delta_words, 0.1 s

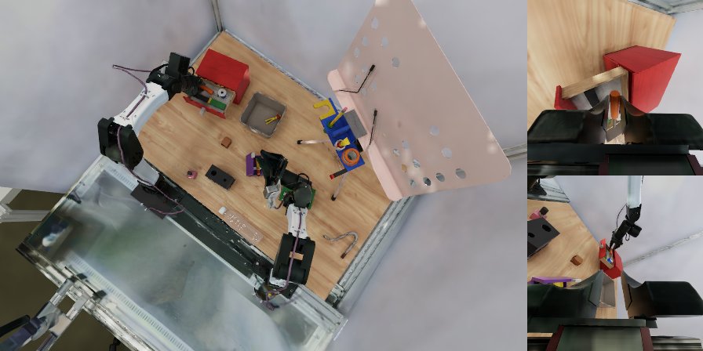R 1 859 197, -90 -10 42, 28 -87 40, 34. L -249 958 523, 7 84 53, 47 -50 73, 19. Camera 1087, 1 99 15, 100 -1 0

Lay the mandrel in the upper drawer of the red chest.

R close 1 L left 1 down 3 tipaway 1 close 19
